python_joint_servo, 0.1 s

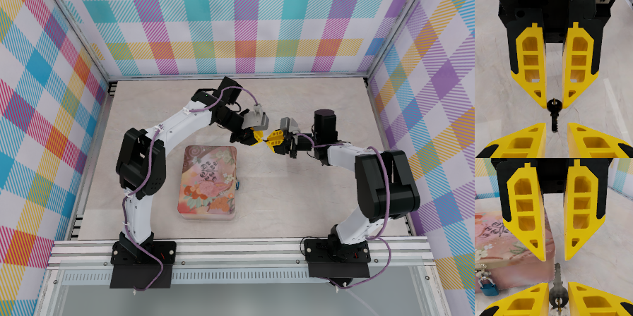R joints 9 96 43 17 -67 -35, 329 -104 150, 18 95 -24, 98 -19 1, 13. L joints -34 120 100 -44 45 55, 335 -67 164, -15 -76 -63, -98 18 0, 15. Camera -121 -3 913, 45 1 -89, -1 -100 -1
right.servo_j([0.157, 1.668, 0.743, 0.291, -1.168, -0.603])
right.gripper.move(0.013)
left.servo_j([-0.595, 2.089, 1.750, -0.774, 0.787, 0.960])
left.gripper.move(0.015)

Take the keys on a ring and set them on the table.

right.gripper.move(0.000)
left.servo_j([-0.606, 2.118, 1.772, -0.772, 0.776, 0.954])
